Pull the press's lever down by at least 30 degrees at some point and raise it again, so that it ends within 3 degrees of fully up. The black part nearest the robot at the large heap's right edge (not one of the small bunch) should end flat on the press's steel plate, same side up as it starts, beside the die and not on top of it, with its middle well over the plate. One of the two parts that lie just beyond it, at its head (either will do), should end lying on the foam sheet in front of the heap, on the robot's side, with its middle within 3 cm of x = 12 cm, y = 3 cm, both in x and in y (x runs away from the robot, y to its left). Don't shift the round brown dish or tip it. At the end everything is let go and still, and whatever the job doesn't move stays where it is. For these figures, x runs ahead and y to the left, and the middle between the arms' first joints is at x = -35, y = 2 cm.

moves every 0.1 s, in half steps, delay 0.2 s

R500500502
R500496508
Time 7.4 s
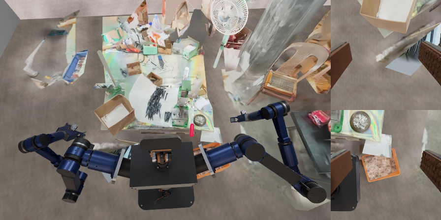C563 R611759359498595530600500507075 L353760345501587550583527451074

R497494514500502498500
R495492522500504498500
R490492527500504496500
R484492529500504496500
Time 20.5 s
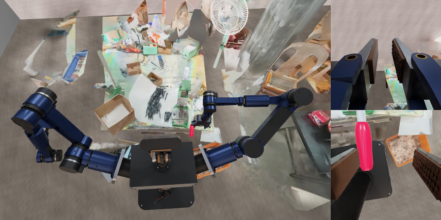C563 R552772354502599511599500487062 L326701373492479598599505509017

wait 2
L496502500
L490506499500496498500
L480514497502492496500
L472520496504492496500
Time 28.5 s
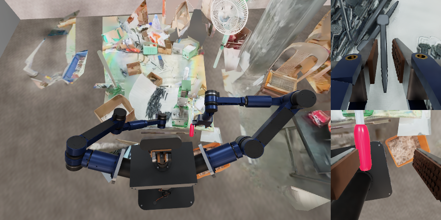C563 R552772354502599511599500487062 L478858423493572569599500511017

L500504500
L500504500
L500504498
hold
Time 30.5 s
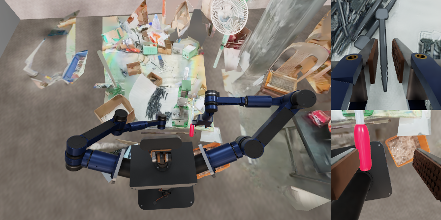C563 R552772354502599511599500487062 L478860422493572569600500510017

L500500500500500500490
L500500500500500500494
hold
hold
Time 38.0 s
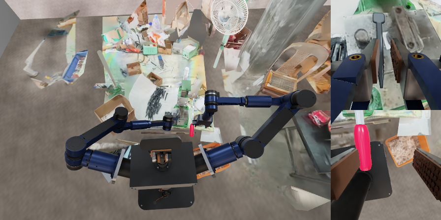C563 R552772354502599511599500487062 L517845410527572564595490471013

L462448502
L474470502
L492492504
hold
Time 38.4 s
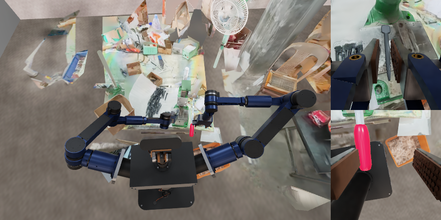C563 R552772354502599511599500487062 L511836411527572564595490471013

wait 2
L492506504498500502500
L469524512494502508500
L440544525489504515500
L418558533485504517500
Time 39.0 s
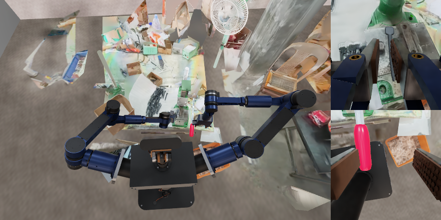C563 R552772354502599511599500487062 L509838411526574562595492470013

L408560537483504515500
L399558540481504513500
L405548543483506509500
L415536541488504505500
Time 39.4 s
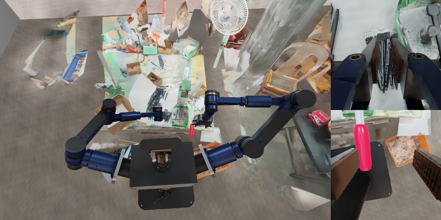C563 R552772354502599511599500487062 L491850418519584551594500466013

L434526532492502504500
L461514520
L483506509
L496502502
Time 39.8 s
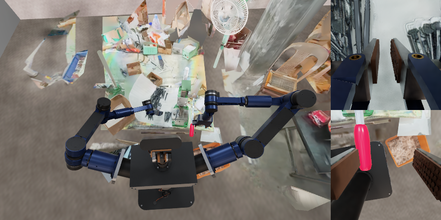C563 R552772354502599511599500487062 L477856425518587545593500464013

hold
hold
hold
L498502500500500500487
L498502502500500500487
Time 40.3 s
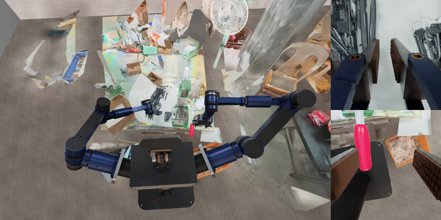C563 R552772354502599511599500487062 L477856425518587545593500464013

L496504502500500500494
L496504502
L498504502
L496504502
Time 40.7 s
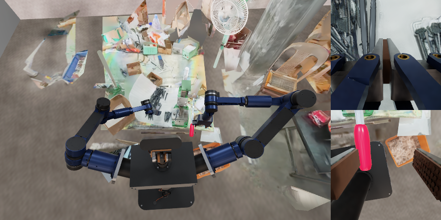C563 R552772354502599511599500487062 L476857425518587545593500464000

L496502502
L498502502
L498504502
L496504502
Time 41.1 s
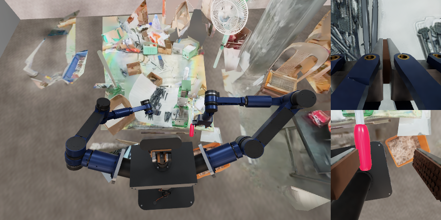C563 R552772354502599511599500487062 L476857426518587545593500464000

L496504502
L496504502
L496504502
L498504502
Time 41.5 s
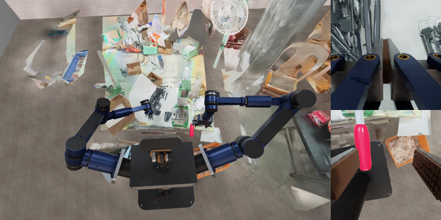C563 R552772354502599511599500487062 L475858426518587545593500464000

hold
L500504500
L500506500
L500506500
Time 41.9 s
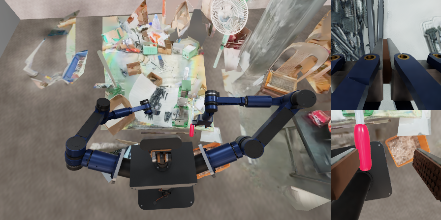C563 R552772354502599511599500487062 L474859427517587546593500464000

L500504500
L498502500
L498502498
L500504500
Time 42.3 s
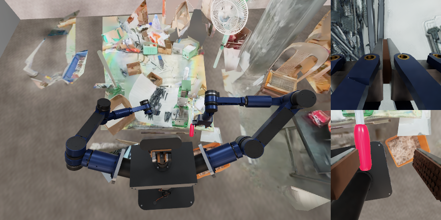C563 R552772354502599511599500487062 L474860427517587545593500464000

hold
L500502500
L500504500
L500504498
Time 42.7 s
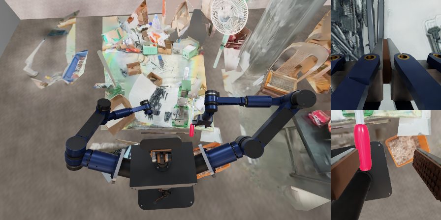C563 R552772354502599511599500487062 L474860427517587546593500464000

L500500500
L500500500
hold
hold
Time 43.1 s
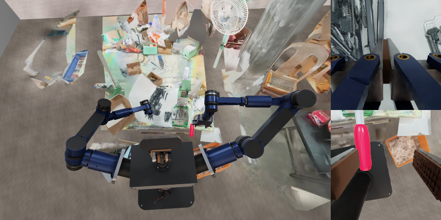C563 R552772354502599511599500487062 L475860427518587546593500464000

L500500498
L500502496
L500502494
L500500492
L501500488
L501502486
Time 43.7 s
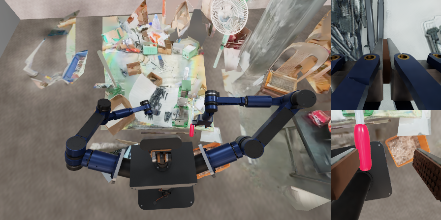C563 R552772354502599511599500487062 L475860426518587546593500464000

L501502482
L501502478
L504502474
L504502474
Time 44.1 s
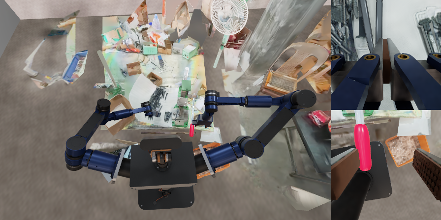C563 R552772354502599511599500487062 L476860422518587546593500463000

L501502482
L501502480
L504500474
L503500480
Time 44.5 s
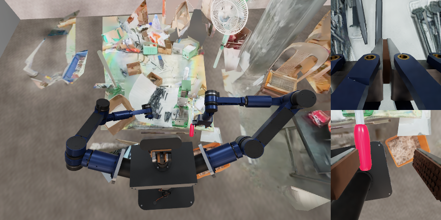C563 R552772354502599511599500487062 L476860418518587546593500463000

L501502482
L502502474
L501502480
L503500480
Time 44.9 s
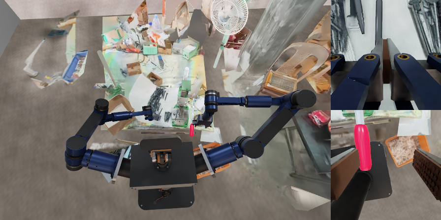C563 R552772354502599511599500487062 L476861414518587546593500464000

L504500474
L503502478
L501502480
L502502472
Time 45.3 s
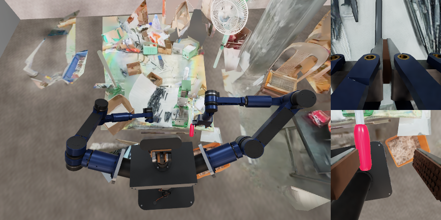C563 R552772354502599511599500487062 L477861410518587546593500463000

L501502480
L503500480
L504500472
L501502478
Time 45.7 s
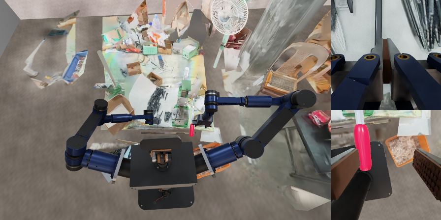C563 R552772354502599511599500487062 L477861406518587546593500464000

L501502484
L501502486
L501494490
L500482496
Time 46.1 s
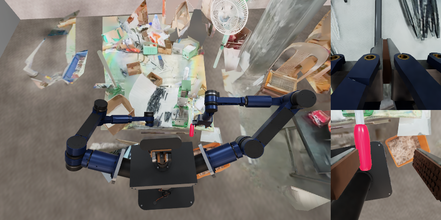C563 R552772354502599511599500487062 L478861402518587546593500463000

L500462498500500500514
L500448498500500500512
L498436496500500500539
L494428492502500500531
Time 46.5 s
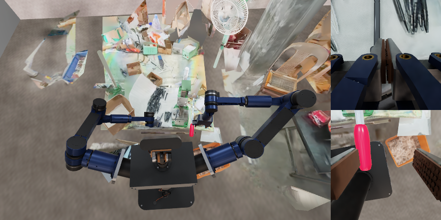C563 R552772354502599511599500487062 L478855399518588545593500463009

L496456496502500500520
L500488502500500500505
hold
hold
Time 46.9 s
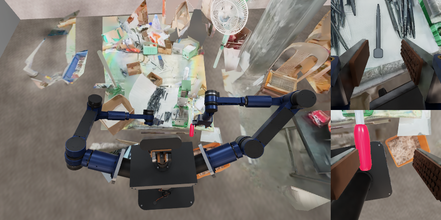C563 R552772354502599511599500487062 L478845398518587545593500464038

hold
hold
hold
hold
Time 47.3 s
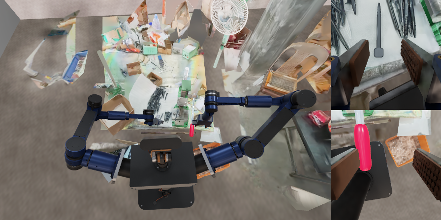C563 R552772354502599511599500487062 L478845398518587545593500464038

hold
hold
hold
hold
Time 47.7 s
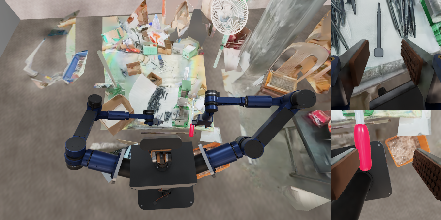C563 R552772354502599511599500487062 L478845398518587545593500464038

hold
hold
hold
hold
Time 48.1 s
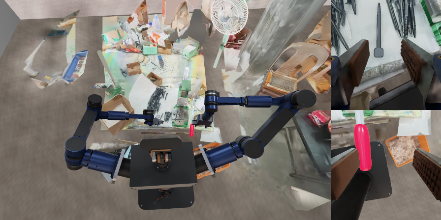C563 R552772354502599511599500487062 L478845398518587545593500464038

done
